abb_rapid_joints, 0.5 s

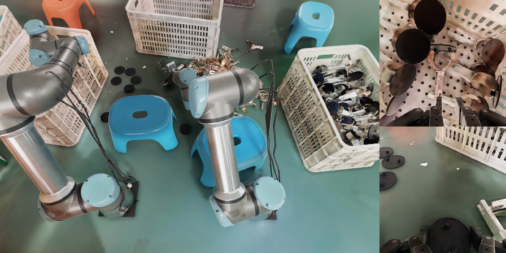R joints 108 -47 101 -185 -79 -193, 672 114 28, 54 38 -75, 58 -82 0, 65. L joints 107 -62 86 -116 -91 181, 605 621 128, 4 0 -100, 28 -96 1, 24. Camera -177 -20 1017, 48 1 -88, 2 -100 0
T_ROB_R: MoveAbsJ [108.3,-46.6,100.5,-184.6,-78.8,-192.6], vmax, fine, tool0;
T_ROB_R: g_MoveTo 64.6;
T_ROB_L: MoveAbsJ [106.6,-62.1,85.7,-116.1,-90.7,180.6], vmax, fine, tool0;
T_ROB_L: g_MoveTo 23.6;

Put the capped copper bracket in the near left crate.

T_ROB_R: MoveAbsJ [108.3,-47.4,100.5,-183.8,-78.8,-192.6], vmax, fine, tool0;
T_ROB_R: g_MoveTo 24.8;
T_ROB_L: MoveAbsJ [106.6,-62.1,85.5,-116.1,-90.6,180.5], vmax, fine, tool0;
T_ROB_L: g_MoveTo 23.1;
